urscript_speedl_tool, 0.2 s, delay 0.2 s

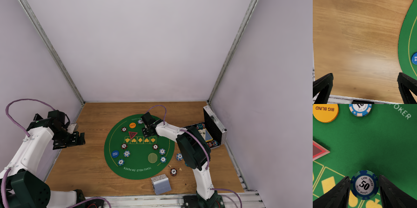R -50 773 468, -24 88 42, 89 3 45, 39. L -444 659 317, -3 99 16, 98 0 20, 88. Camera 817, 1 72 69, 100 -1 0

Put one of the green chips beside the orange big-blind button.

speedl(in_tool([0.050, -0.041, 0.051, 0.01, -0.01, 0.01]), a=5) # right
rq_move(153) # right
speedl(in_tool([0.000, 0.000, 0.000, 0.00, 0.00, 0.00]), a=5) # left
rq_move(0) # left
